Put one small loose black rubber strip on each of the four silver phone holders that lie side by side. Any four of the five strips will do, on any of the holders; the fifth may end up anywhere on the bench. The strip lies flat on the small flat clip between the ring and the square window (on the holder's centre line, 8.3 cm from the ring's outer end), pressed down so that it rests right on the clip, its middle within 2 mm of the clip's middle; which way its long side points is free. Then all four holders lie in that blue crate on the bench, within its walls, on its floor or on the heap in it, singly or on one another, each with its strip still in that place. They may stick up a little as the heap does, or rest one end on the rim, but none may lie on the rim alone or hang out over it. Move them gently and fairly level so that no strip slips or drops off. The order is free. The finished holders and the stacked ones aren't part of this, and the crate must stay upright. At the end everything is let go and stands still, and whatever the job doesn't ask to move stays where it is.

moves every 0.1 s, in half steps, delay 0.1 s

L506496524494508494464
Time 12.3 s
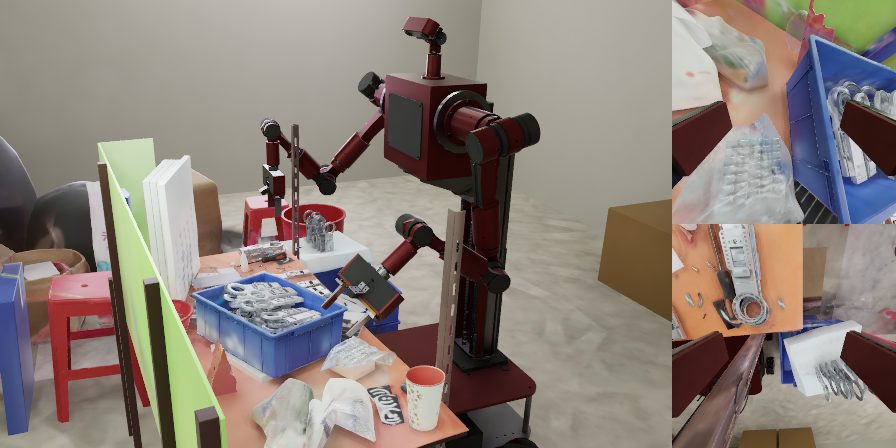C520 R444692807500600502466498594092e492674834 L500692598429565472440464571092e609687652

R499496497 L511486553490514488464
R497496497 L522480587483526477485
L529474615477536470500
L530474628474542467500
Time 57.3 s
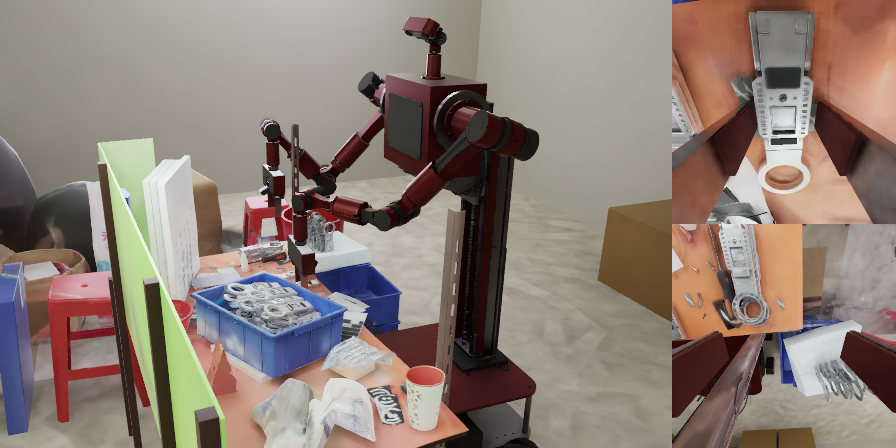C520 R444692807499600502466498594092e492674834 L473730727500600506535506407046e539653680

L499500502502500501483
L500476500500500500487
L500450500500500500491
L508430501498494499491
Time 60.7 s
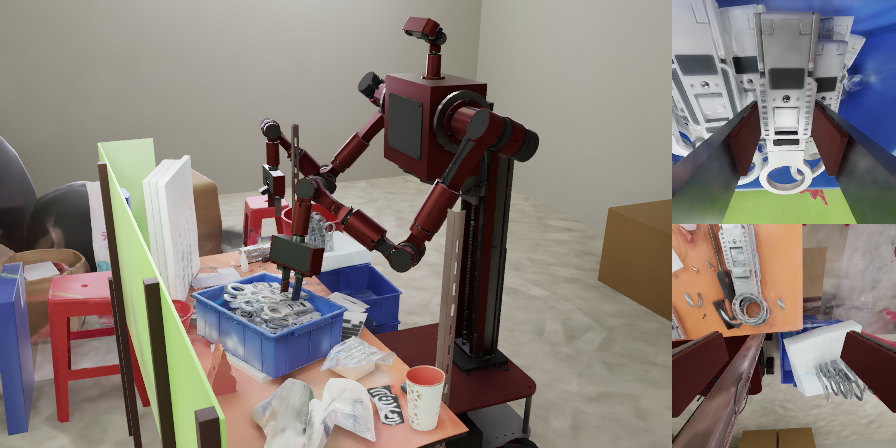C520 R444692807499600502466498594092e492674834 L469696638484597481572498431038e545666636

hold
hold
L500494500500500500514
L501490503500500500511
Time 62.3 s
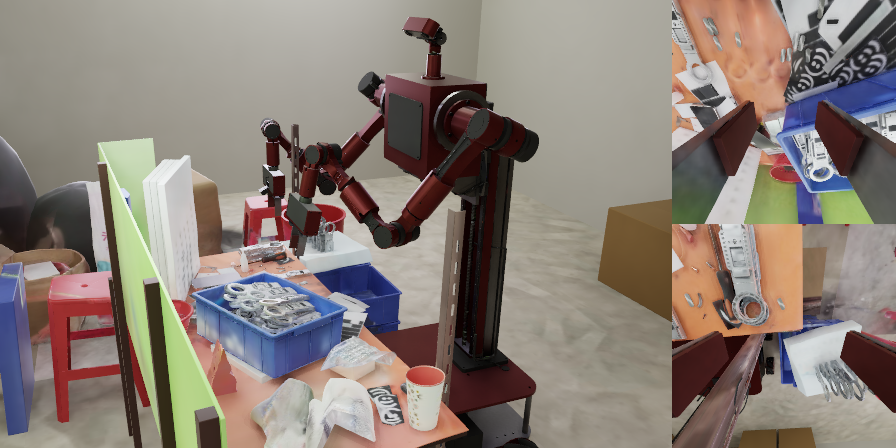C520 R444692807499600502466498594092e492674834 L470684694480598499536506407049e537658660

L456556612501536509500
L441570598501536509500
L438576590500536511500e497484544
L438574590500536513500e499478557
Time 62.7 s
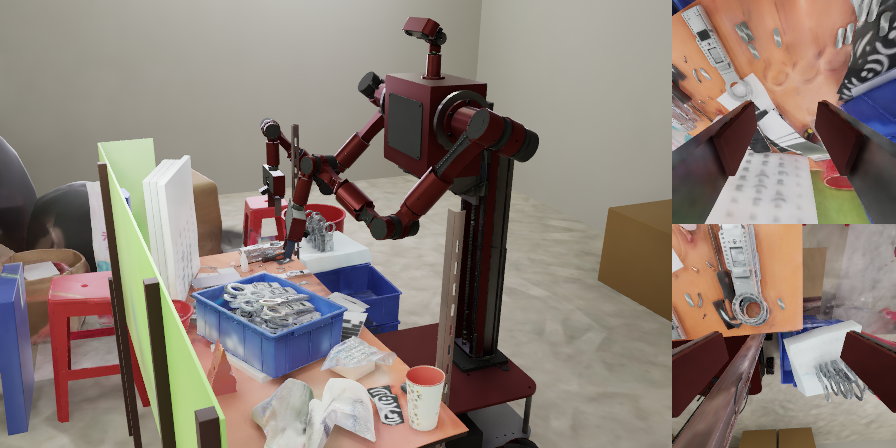C520 R444692807499600502466498594092e492674834 L459699719473596507504508400049e535654668

L444576586498530510500
L444574578499528508500
L453568555500518506500
L460566534501508504500e487454553
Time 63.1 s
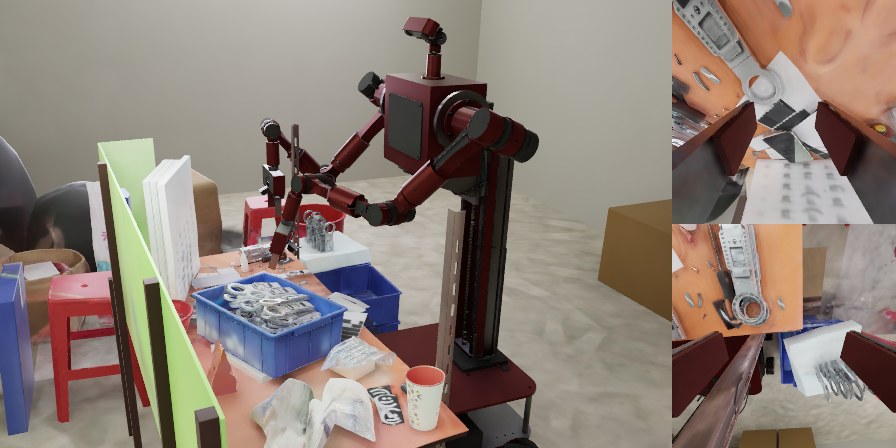C520 R444692807499600502466498594092e492674834 L449714733469595511485507401049e534649677

L479544516e498472540
L497520509
L499508502
hold
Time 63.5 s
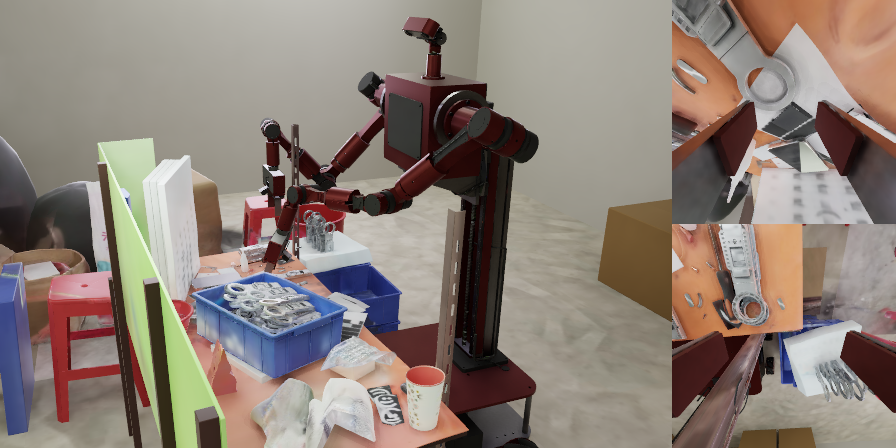C520 R444692807499600502466498594092e492674834 L445722737468594513482507402049e533644683

hold
hold
L500506500500500500483
L501512498500500500483
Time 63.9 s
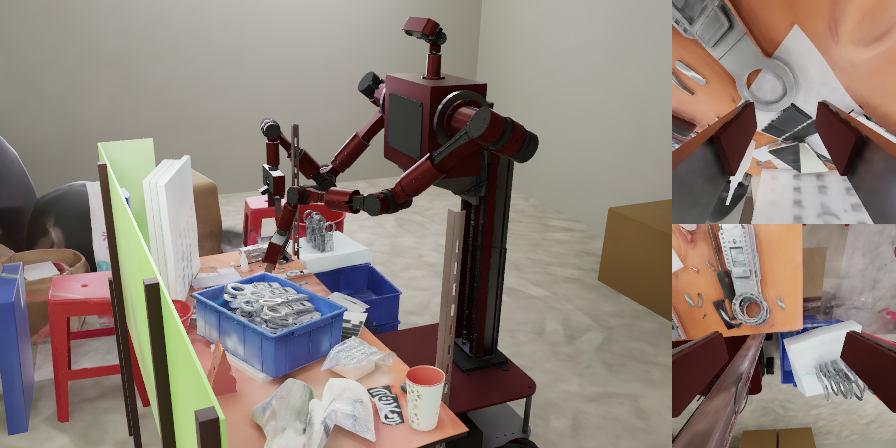C520 R444692807499600502466498594092e492674834 L445723737468594512482507402038e532643683

L501514498501498498494
L499514497
L498514499
L500514500
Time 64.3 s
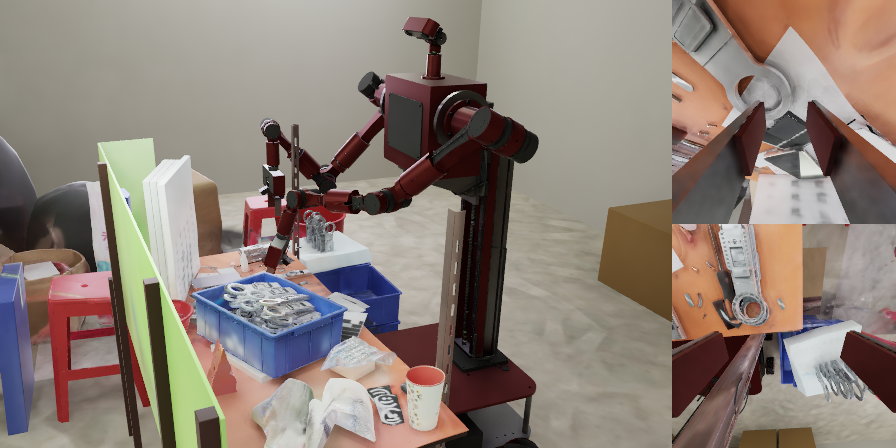C520 R444692807499600502466498594092e492674834 L445726736469594512483507402033e532643683

L500512500
L500510500
L500508500
L500506500
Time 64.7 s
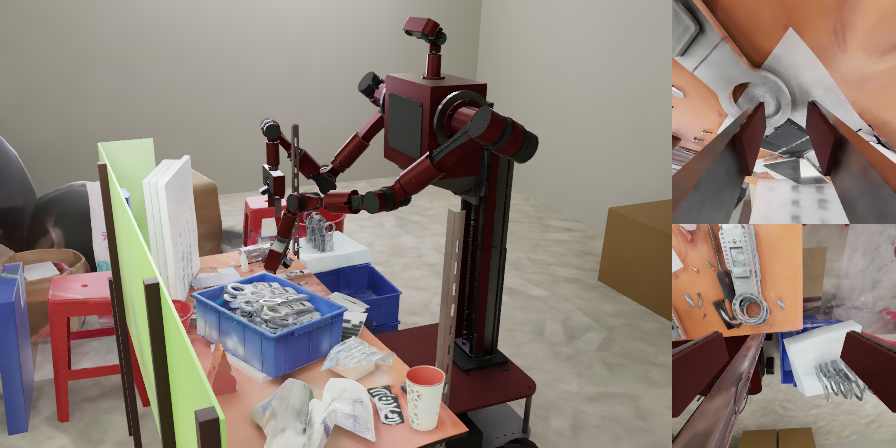C520 R444692807499600502466498594092e492674834 L445728736469594512483507402033e532642684

hold
hold
hold
hold
L501500503500500500491
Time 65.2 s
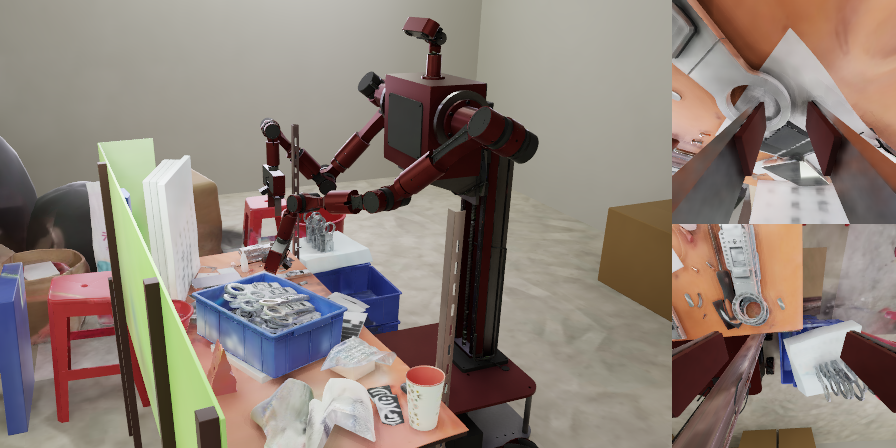C520 R444692807499600502466498594092e492674834 L445729736469594512483507402033e532642684

L502498507500500500491
L501500504500500500483
L499500502500500500484
L506482489500498500488
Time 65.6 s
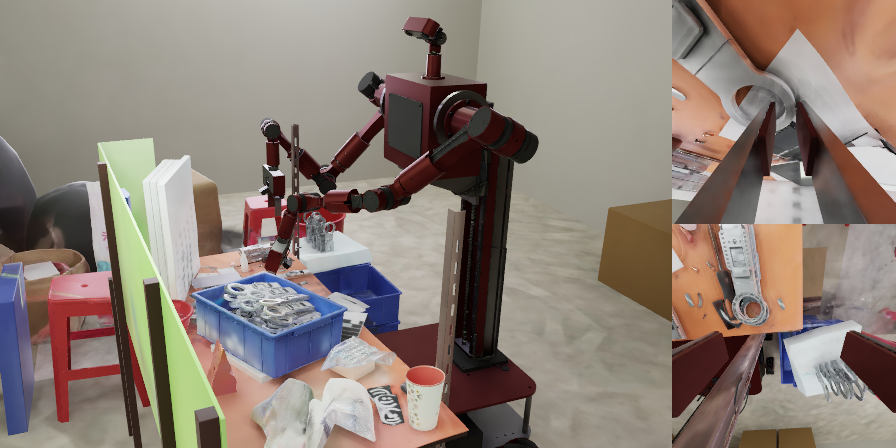C520 R444692807499600502466498594092e492674834 L445729737469594512483507402014e532642684

L509464480500496500491
L527482444499488497500
L540502412498482495500
L551514393498480495500e562586452
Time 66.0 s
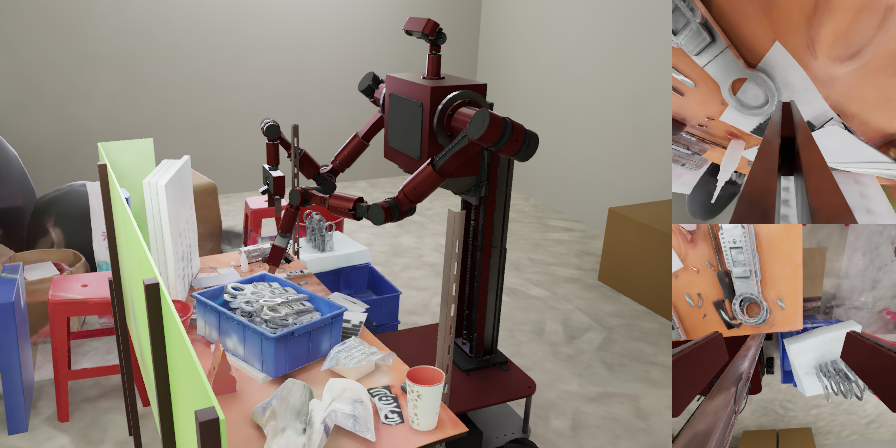C520 R444692807499600502466498594092e492674834 L449723727469595510491507401000e538653677

L553510389498478495500e568578454
L552510391498478495500
L549510394497480497500
L535522427499486497500
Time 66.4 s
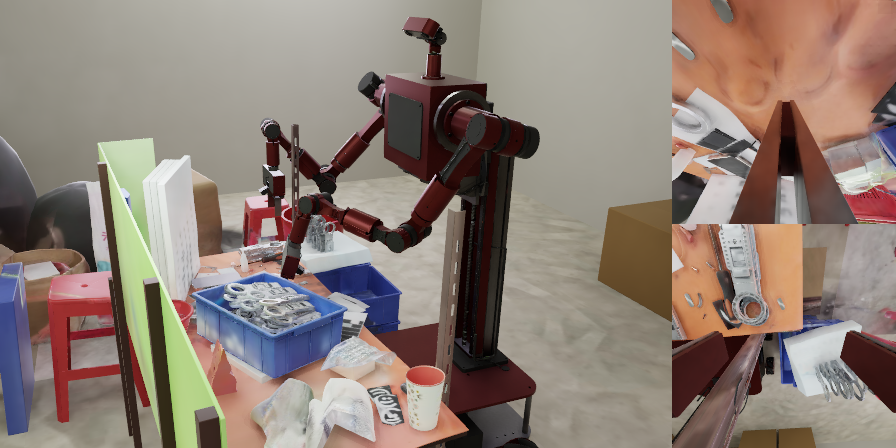C520 R444692807499600502466498594092e492674834 L458724707470595505505506400000e548666668

L521534459501492498500
L508524484
L504516495
L500508500
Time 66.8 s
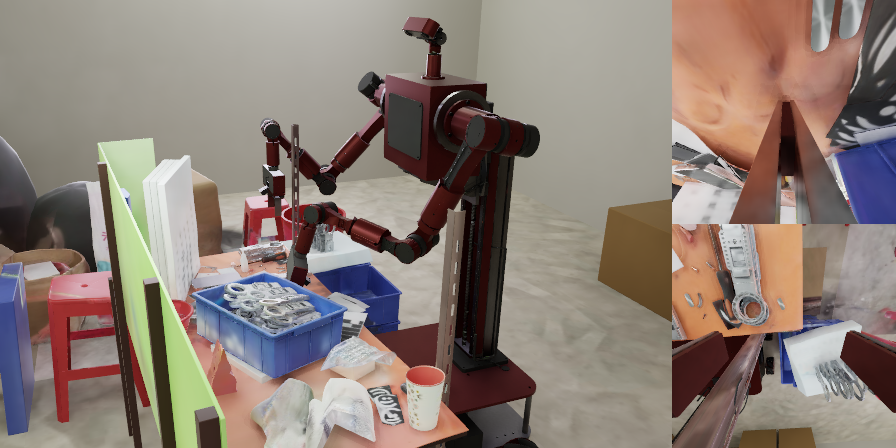C520 R444692807499600502466498594092e492674834 L462729699471596503510506401000e553670663

hold
hold
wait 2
L499478504498500499529
L498458506497502501529
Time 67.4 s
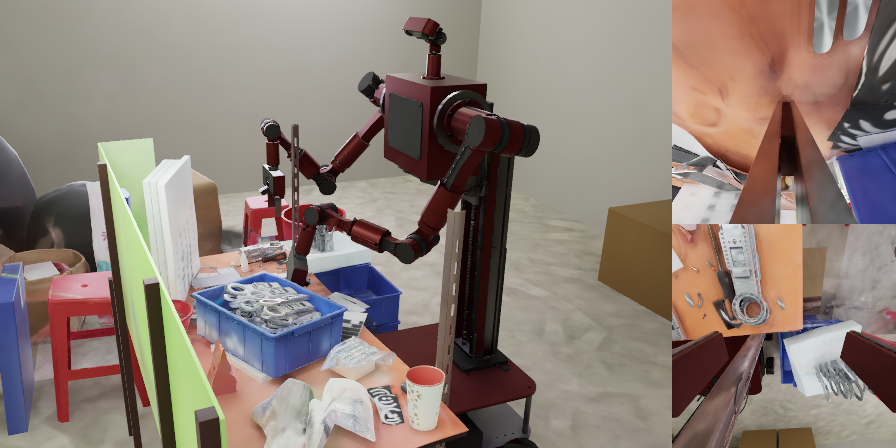C520 R444692807499600502466498594092e492674834 L462729699472596502511505401018e552670664

L483464536499510502511
L470478566499518502500
L457482595496524505500
L450484610496528505500
